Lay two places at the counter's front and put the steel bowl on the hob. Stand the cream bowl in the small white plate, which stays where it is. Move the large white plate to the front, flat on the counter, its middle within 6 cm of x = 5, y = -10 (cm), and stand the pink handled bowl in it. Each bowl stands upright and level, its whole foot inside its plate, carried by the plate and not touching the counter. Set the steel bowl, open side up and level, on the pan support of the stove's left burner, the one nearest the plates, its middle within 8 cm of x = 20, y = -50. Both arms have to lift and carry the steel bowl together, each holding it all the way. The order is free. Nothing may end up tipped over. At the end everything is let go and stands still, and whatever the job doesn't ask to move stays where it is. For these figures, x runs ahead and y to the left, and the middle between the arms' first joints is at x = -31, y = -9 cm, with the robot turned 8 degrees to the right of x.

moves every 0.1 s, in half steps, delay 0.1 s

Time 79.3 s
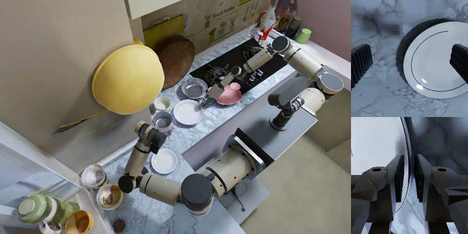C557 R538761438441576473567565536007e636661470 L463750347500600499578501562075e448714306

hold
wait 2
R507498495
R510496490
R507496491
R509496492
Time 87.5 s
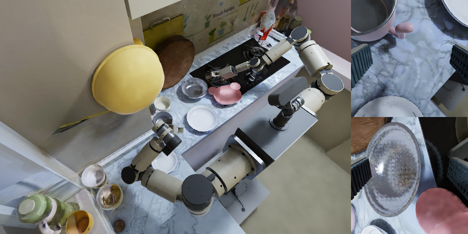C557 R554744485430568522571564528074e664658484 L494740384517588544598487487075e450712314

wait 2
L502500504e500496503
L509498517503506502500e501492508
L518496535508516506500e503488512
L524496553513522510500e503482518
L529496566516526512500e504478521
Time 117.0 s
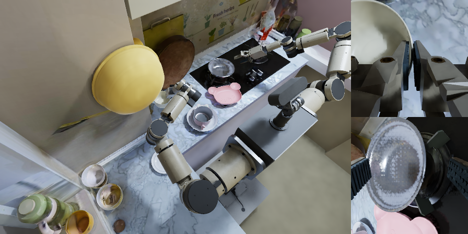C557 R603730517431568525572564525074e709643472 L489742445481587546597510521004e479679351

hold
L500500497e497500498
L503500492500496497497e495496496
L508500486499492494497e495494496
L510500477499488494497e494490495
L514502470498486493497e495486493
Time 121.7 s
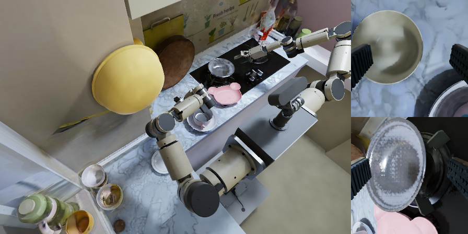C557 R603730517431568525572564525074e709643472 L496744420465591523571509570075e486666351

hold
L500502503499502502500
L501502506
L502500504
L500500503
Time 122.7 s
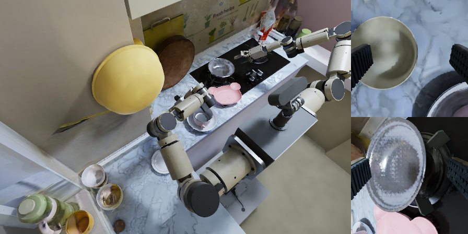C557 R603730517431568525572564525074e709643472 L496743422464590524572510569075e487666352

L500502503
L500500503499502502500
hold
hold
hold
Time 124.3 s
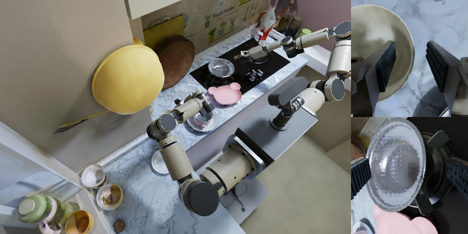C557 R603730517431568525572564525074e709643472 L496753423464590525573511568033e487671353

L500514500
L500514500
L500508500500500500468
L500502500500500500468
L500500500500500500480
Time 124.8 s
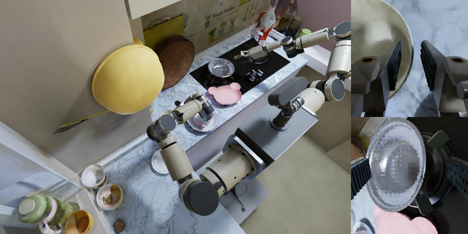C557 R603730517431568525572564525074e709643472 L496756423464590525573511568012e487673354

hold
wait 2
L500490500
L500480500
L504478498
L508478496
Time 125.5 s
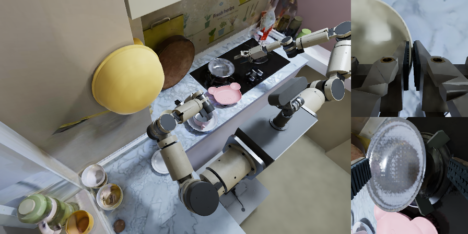C557 R603730517431568525572564525074e709643472 L496754423464590525573511568004e487671353

L509480495
L512482494
L512482494
L513482493
L513482493
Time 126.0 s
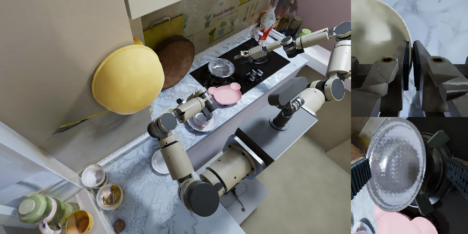C557 R603730517431568525572564525074e709643472 L499749421464590525573511568004e488668353

L512482494
L512482494
L513482493
L508490496
hold
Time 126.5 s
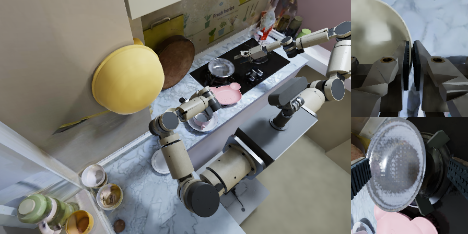C557 R603730517431568525572564525074e709643472 L502744419464590525573511568004e489665352

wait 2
L498500496500496500497e498498499
L492502481500490497497e492494494
L482504462500482497497e480488487
L472506445500474497497e475484480
L468508431498468496497e469480475
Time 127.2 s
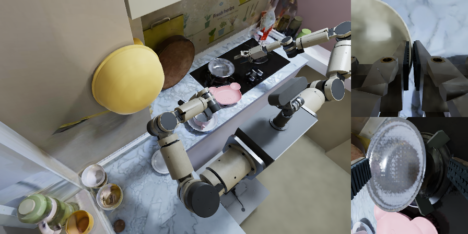C557 R603730517431568525572564525074e709643472 L500745413463591520565510576004e487663350

L464506417498464496497e465478470
L460506406500460497497e462476464
L457506399500458500497e463478463
L460504396499458502497e466478463
L464504397499458502497e469480462
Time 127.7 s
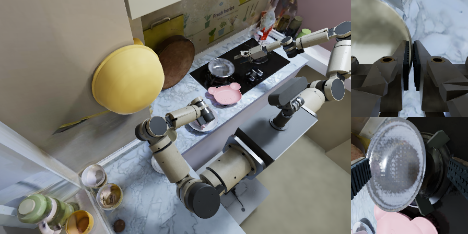C557 R603730517431568525572564525074e709643472 L489747387460592504532509594004e478657341

L466502401499460504497e472484462
L471500411499466504497e476486466
L477500426500472503497e478488470
L482500445500480503497e485492478
L489500468500490503497e493496489
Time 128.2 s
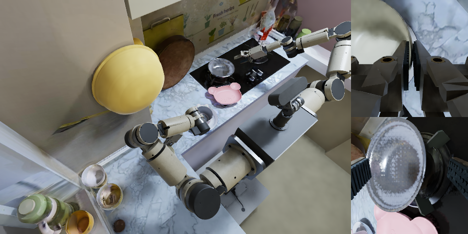C557 R603730517431568525572564525074e709643472 L482748363458590490499510599004e471653332

L496500489e500498497
hold
hold
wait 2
L500510500
L500520500
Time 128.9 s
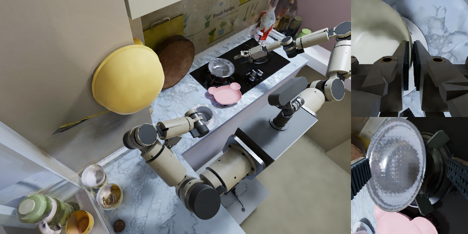C557 R603730517431568525572564525074e709643472 L481748360458590489495510599004e470653331

L500522500
L500522500
L500518500
L500514500
L501512498
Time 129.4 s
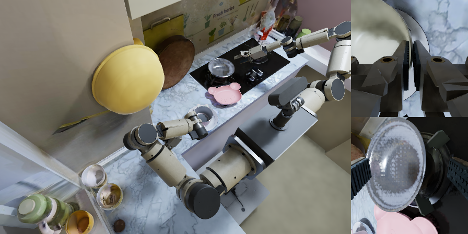C557 R603730517431568525572564525074e709643472 L481753360458590489495510599004e469656333

L501510498
L500508500
L500506500
L500502500500500500527
L500502500500498500527
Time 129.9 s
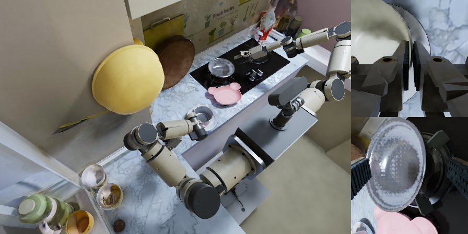C557 R603730517431568525572564525074e709643472 L481755360458590489496510599006e469657334

L500502500498500499521e496510502
L500500500498500499505
hold
hold
hold
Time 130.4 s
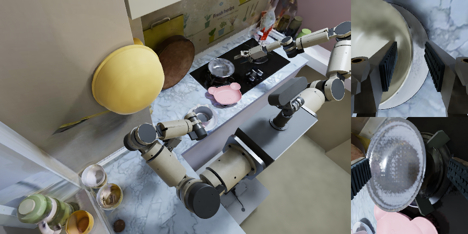C557 R603730517431568525572564525074e709643472 L481756360458590488495510599029e469658333

L500488500
L500476500
L500474500
L500474500
L499472502500500500540
L499472502500500500540
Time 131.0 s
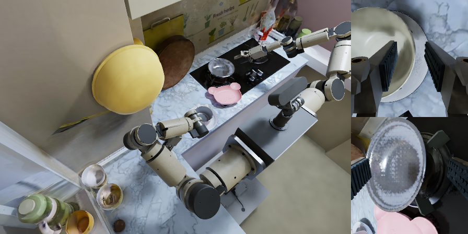C557 R603730517431568525572564525074e709643472 L481749360458590488495511599035e469654331

L500474500502500501534
L500474500502500501516
L500472500500500500506
L500472503
L500474503
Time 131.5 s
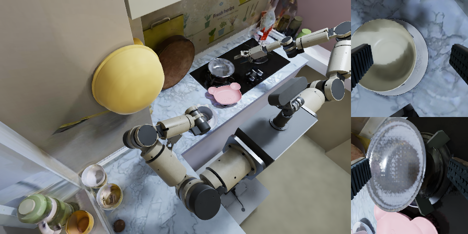C557 R603730517431568525572564525074e709643472 L481742360458590488495510599075e470651329

L500474500
L500484500e495502496
Le494508501
hold
hold
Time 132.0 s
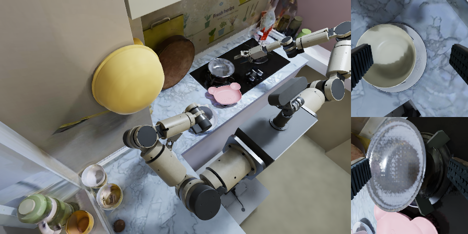C557 R603730517431568525572564525074e709643472 L481738360457590489495510599075e470649328

hold
hold
hold
hold
hold
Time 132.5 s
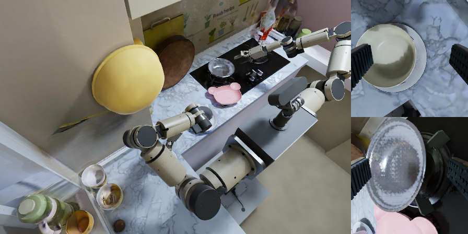C557 R603730517431568525572564525074e709643472 L481738360458590489495510599075e470649328

hold
hold
hold
hold
hold
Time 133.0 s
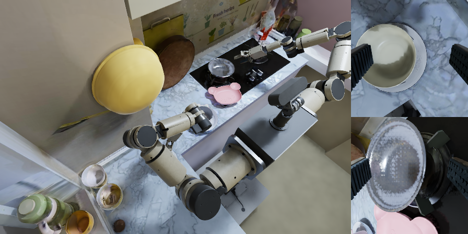C557 R603730517431568525572564525074e709643472 L481738360458590489495510599075e470649328

hold
hold
hold
hold
hold
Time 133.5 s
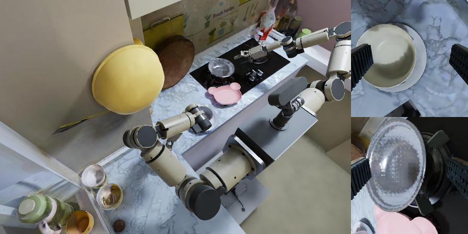C557 R603730517431568525572564525074e709643472 L481738360458590489495510599075e470649328

done
